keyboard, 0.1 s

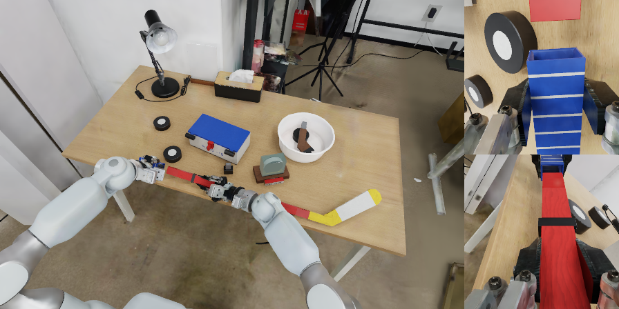R -128 909 574, -82 23 53, 28 -65 71, 28. L -299 907 639, 13 76 64, -26 64 -72, 35. Camera 952, 0 79 61, 100 0 0

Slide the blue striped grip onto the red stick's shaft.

R> x28 L> d2 f1 s1 x35
